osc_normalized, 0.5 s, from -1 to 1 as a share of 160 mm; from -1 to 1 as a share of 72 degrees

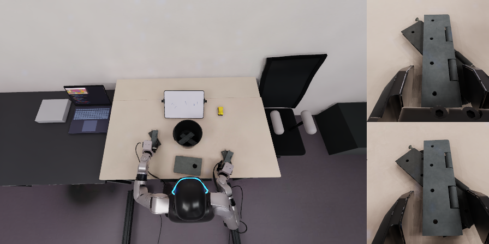R 206 -251 25, 74 -41 -53, -49 -87 -1, 55. L 366 226 25, 83 -15 -53, -17 -99 1, 54. Camera 48 17 1081, 40 0 -92, -4 -100 -1

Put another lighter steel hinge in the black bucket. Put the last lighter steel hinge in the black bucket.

[0.000, -0.001, 0.003, -0.003, -0.002, -0.004, 0.55, -0.006, 0.000, 0.003, -0.004, 0.003, 0.004, 0.56]
